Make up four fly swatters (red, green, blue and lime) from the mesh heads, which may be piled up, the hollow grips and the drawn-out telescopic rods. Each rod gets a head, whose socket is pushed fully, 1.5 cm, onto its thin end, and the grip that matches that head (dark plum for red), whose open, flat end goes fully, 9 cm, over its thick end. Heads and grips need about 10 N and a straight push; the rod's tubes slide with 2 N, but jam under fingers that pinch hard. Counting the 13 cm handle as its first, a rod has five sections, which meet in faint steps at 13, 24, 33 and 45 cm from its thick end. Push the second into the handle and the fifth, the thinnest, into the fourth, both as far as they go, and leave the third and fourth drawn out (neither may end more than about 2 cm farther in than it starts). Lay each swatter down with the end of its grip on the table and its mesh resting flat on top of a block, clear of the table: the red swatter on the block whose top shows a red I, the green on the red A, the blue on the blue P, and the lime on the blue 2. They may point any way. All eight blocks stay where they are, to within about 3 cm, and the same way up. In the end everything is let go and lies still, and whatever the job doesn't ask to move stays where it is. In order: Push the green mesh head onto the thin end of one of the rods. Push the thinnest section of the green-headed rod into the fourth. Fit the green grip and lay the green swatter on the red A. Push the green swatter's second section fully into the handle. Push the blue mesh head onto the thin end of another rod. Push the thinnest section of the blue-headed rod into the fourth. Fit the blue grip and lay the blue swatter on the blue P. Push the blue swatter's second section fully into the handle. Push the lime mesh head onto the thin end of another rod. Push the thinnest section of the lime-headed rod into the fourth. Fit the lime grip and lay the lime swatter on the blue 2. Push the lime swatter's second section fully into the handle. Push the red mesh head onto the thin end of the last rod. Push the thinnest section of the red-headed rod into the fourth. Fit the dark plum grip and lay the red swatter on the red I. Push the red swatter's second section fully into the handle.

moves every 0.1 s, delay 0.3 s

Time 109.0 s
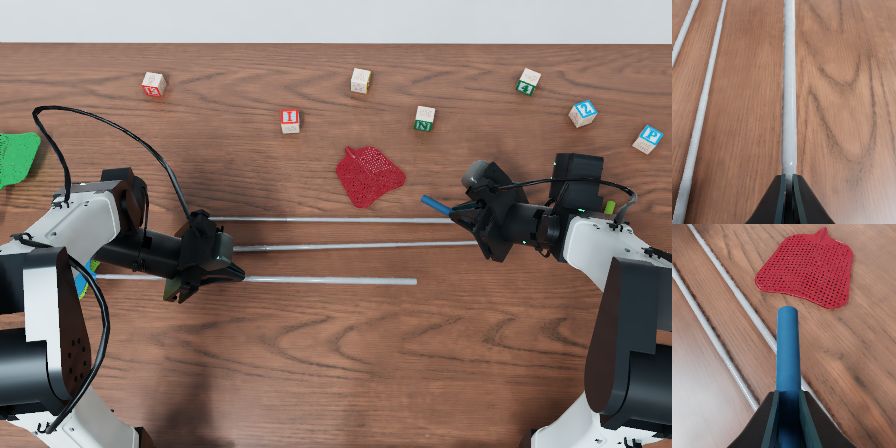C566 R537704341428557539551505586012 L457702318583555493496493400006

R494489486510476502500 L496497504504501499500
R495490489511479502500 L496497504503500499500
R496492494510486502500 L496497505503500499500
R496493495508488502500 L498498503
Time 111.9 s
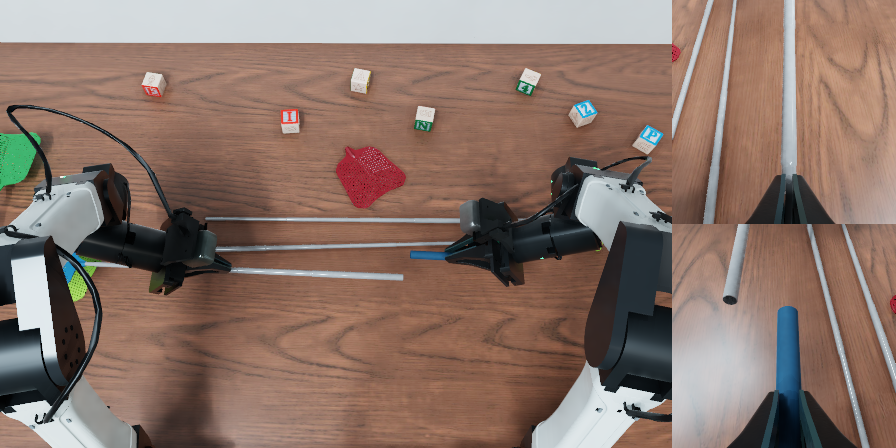C566 R533702321415552501504505600012 L454701320583555494493501400006

R501498493504501500500
R501498493504501500500
R501498493504501500500
R502498494504500500500
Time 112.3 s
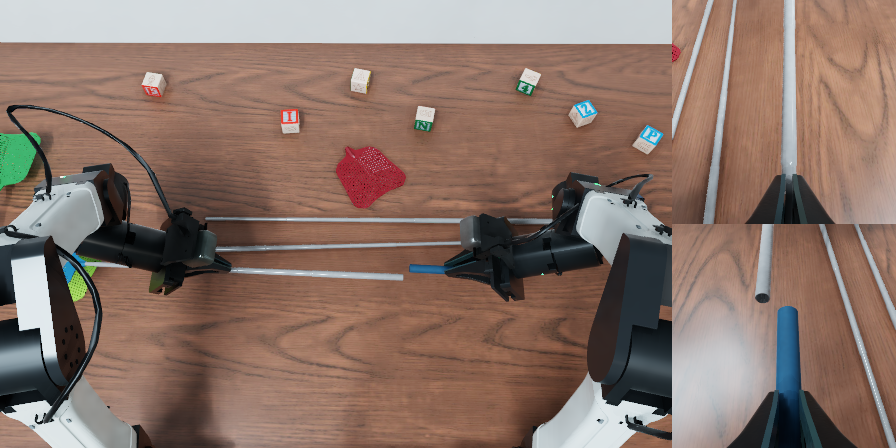C566 R533702317414552502504504600012 L454701320583555494493501400006

R502498493504500499500
R501499495504500499500
R501498497504500499500
R502498499503500499500
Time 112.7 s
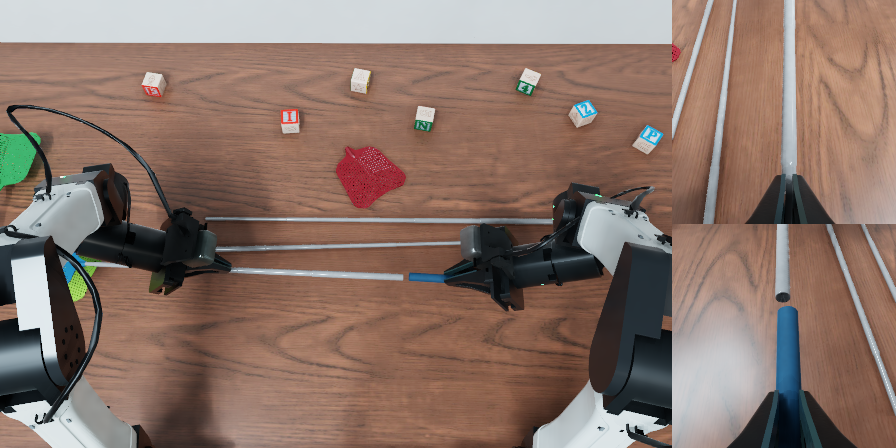C566 R533703314414551502505504600012 L454701320583555494493501400006

R502498501504500499500
R502498502504501499500
R502498502504501499500
R502498501503501499500
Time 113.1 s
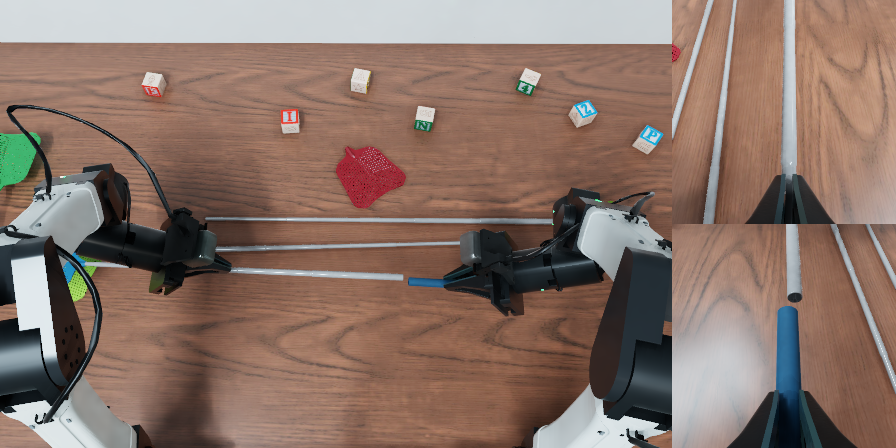C566 R532702313414551502504504600012 L454701320583555494493501400006

R502498501
hold
hold
hold
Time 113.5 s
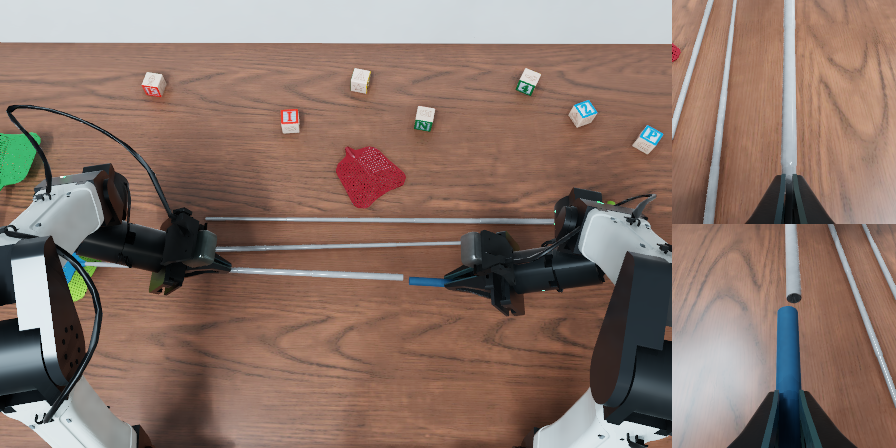C566 R533702313414551504505501600012 L454701320583555494493501400006

hold
R499499502500499499500
R497498504500499498500
R497498504
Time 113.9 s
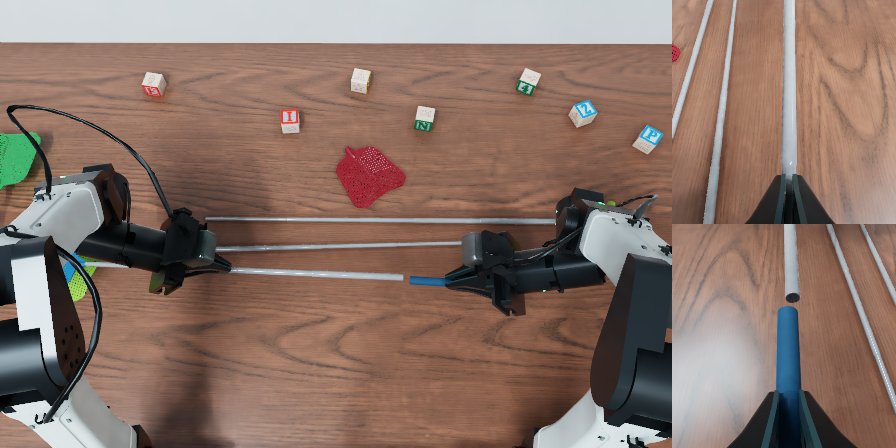C566 R533702313414552504505501600012 L454701320583555494493501400006

R495498504
R492498504
R492498502
R494499501
R496500500
R496500500
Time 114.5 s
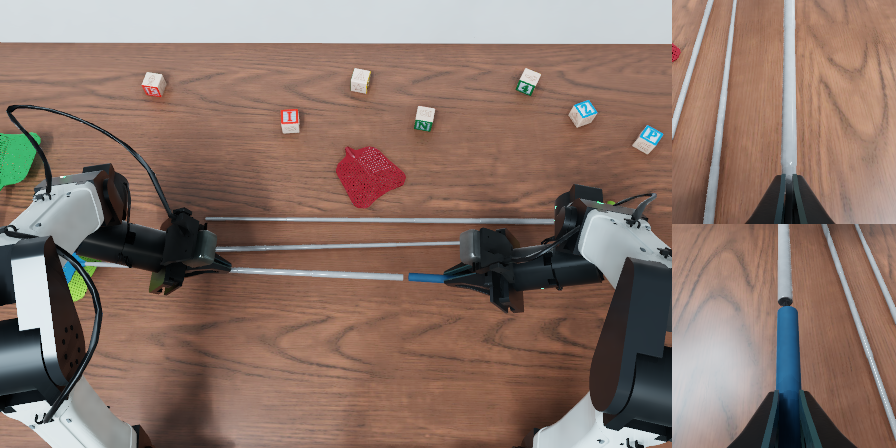C566 R532701315415552505505499600012 L454701320583555494493501400006

R496500500
R497500500
R498500501
hold
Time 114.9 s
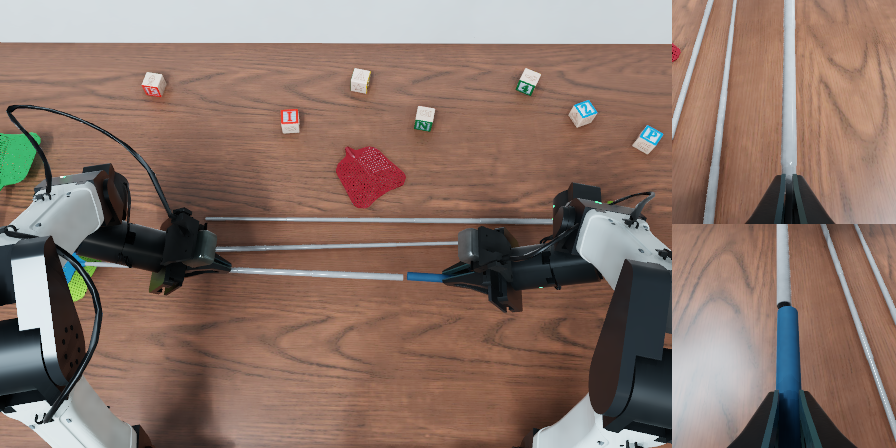C566 R531701315415552505506500600012 L454701320583555494493501400006

hold
hold
R501500502
R501500502
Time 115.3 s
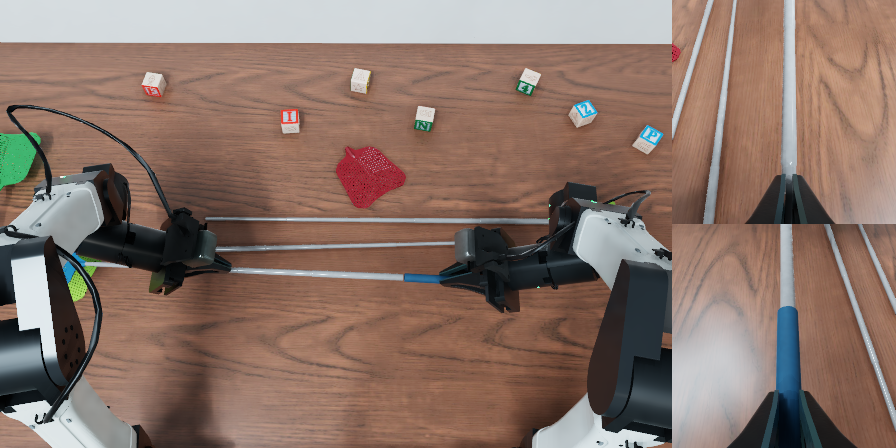C566 R531701314415553504505501600012 L454701320583555494493501400006

hold
hold
hold
hold
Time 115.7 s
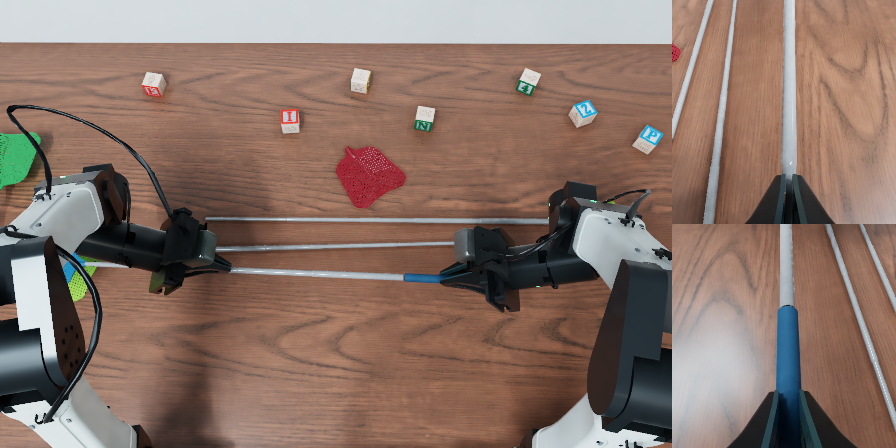C566 R531701314415553504505501600012 L454701320583555494493501400006

hold
R497500499500498500500
R495500498
R494501498
R495501498500498500500
R491500497499499501500
R487500499499501501500
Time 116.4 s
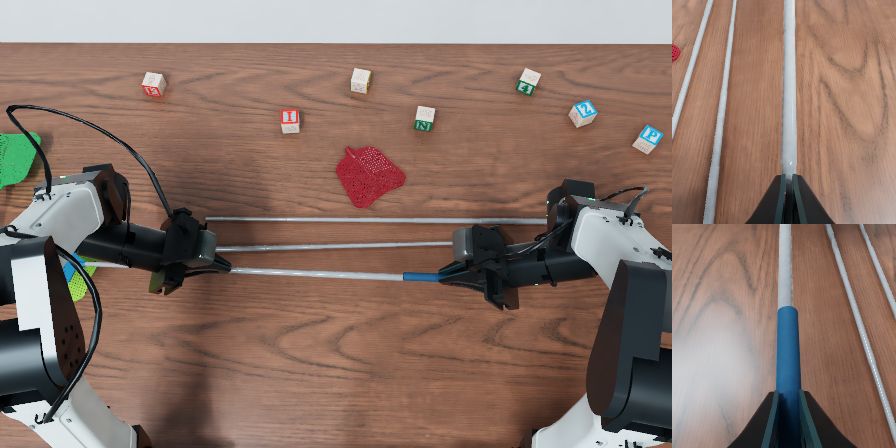C566 R530701315416554503504500600012 L454701320583555494493501400006

R474499499
R463498495496502502500 L503500499
R456498491493503504500 L503500499
R458498490490504504500 L503500499
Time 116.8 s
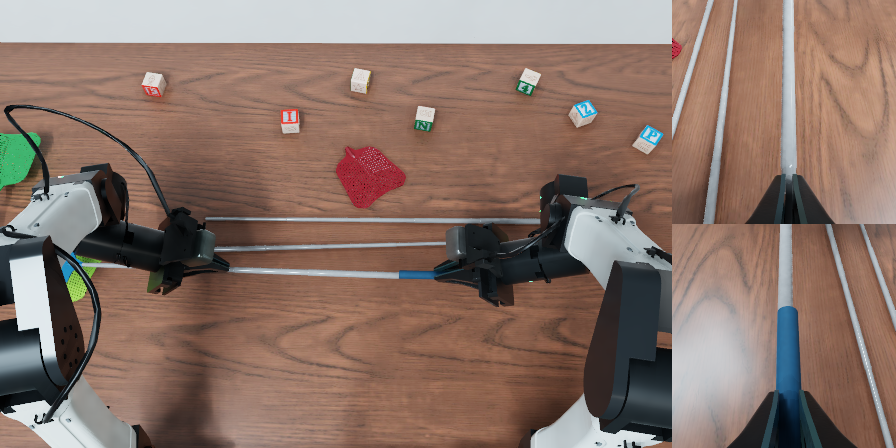C566 R527702317417556505502494600012 L453701321583556495494500400006

R464499489488505504500 L503500499
R477499489488504503500 L502500499
R481500489490504503500 L502500499
R482500490492502503500 L502500499
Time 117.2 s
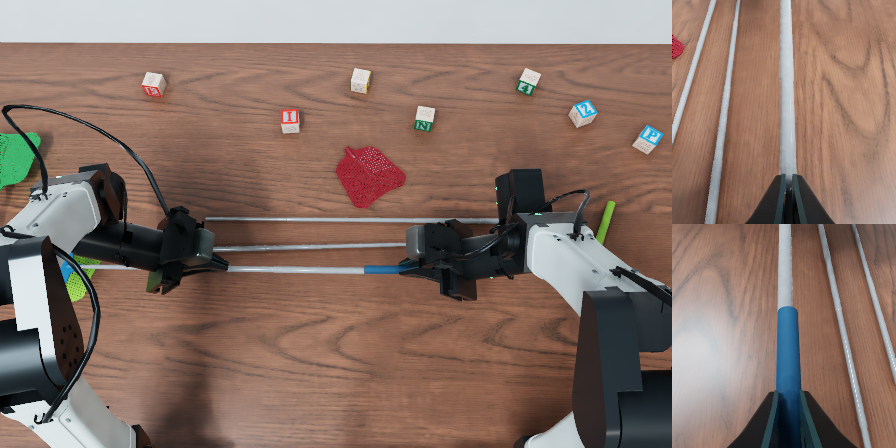C566 R514701318417555506501492600012 L453701321583555495494500400006

R482500490494501502500 L502500499
R485500491494501502500 L502501499
R487501491495501502500 L501501499
R489501491495501502500
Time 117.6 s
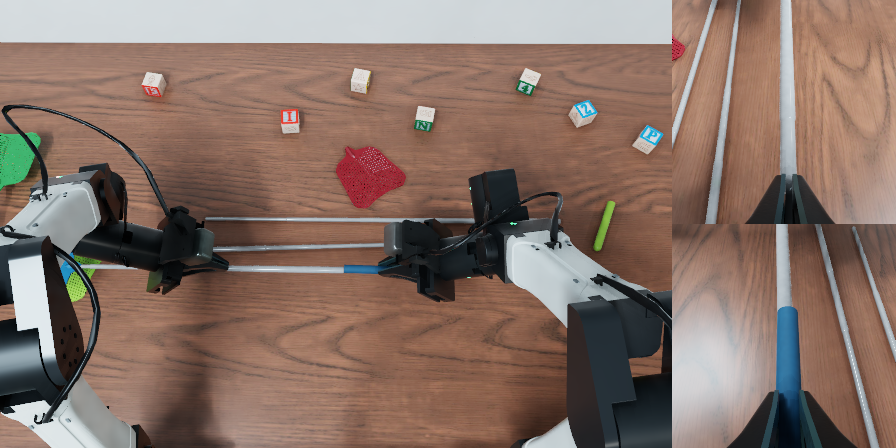C566 R508701318416555505503496600012 L454701321583555495494501400006

R490501491496501501500
R491501492496501501500
R491501492496501501500
R494501492497501501500
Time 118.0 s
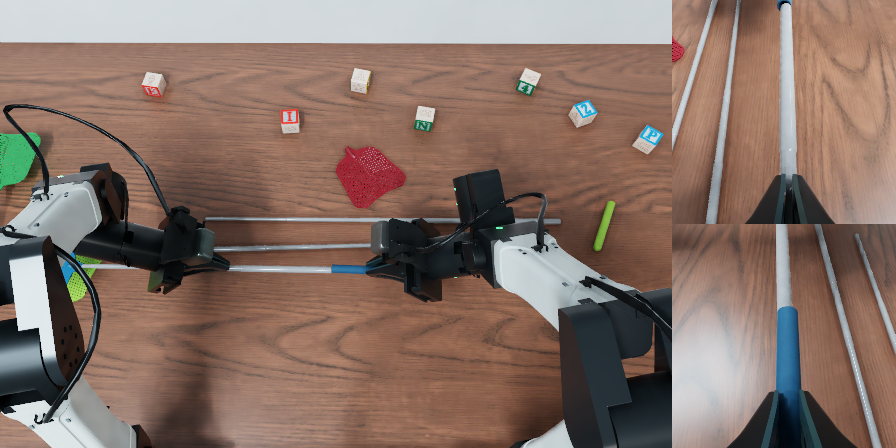C566 R504701318416554505504498600012 L454701321584555495494501400006

R496502492497500501500
R499502492
R499501492
R499501492
